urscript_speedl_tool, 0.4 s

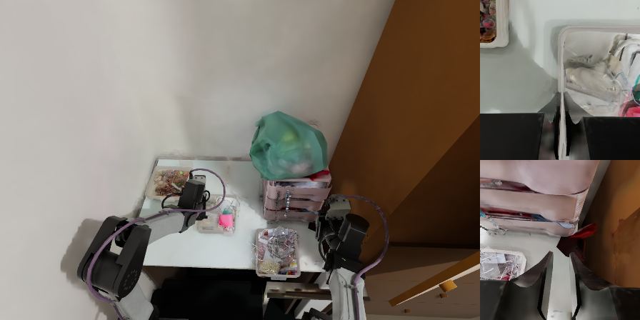R 263 744 393, -3 42 91, 100 1 3, 20. L -160 834 489, 3 72 69, 100 0 -4, 3. Camera 868, 0 74 67, 100 1 0

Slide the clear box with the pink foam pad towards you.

speedl(in_tool([0.000, 0.000, 0.000, 0.00, 0.00, 0.00]), a=5) # right
rq_move(197) # right
speedl(in_tool([-0.098, 0.020, -0.102, -0.01, -0.01, 0.00]), a=5) # left
rq_move(255) # left
